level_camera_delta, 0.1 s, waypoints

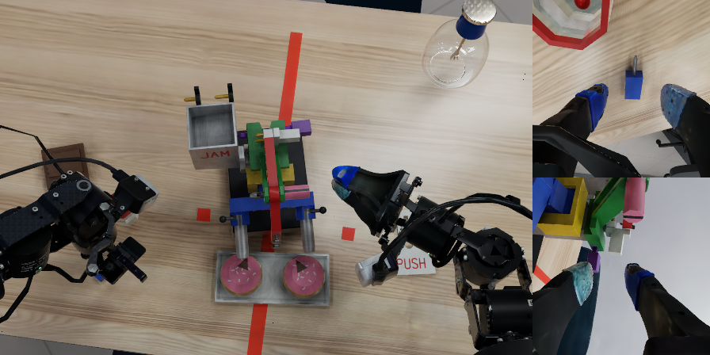R 87 720 245, -85 9 53, -9 -100 2, 25. L -224 860 177, -8 99 -8, 77 1 -63, 44. Camera 895, 0 95 32, 100 0 0

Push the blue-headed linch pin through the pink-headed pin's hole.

R511501492500497496501 L499506497500500499501
